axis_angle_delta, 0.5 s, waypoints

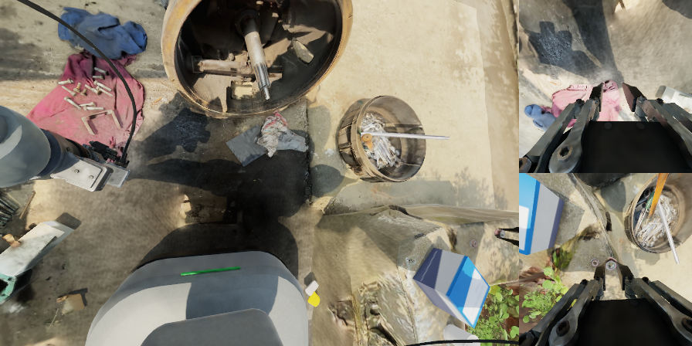R 150 -723 439, 1 -1 -100, 94 -33 2, 21. L 328 250 188, 1 1 -100, -91 42 0, 35. Camera 284 1 759, 5 -24 -97, 0 -97 24

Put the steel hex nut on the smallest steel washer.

right position: -4.2 -0.3 -3.8; rotation: 0.38 0.73 -0.57 1.0; gripper: 1.6
left position: 0.0 0.0 0.0; gripper: 3.6
